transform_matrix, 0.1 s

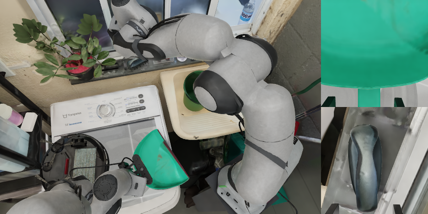R 730 -268 226, 20 -19 -96, 98 -1 21, 55. L 249 40 39, 14 -21 -97, -99 0 -14, 60. Camera 64 15 987, 39 -24 -89, -52 -85 0
right matrix: 0.052 0.978 0.201 0.730 0.981 -0.013 -0.194 -0.268 -0.187 0.208 -0.960 0.226; gripper: 0.055
left matrix: -0.031 -0.990 0.138 0.249 -0.977 0.000 -0.214 0.040 0.212 -0.141 -0.967 0.039; gripper: 0.060

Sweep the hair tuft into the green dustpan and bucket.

right matrix: 0.052 0.978 0.201 0.730 0.981 -0.012 -0.194 -0.268 -0.187 0.208 -0.960 0.226
left matrix: -0.013 -0.992 0.128 0.249 -0.981 -0.012 -0.193 0.052 0.193 -0.128 -0.973 0.032
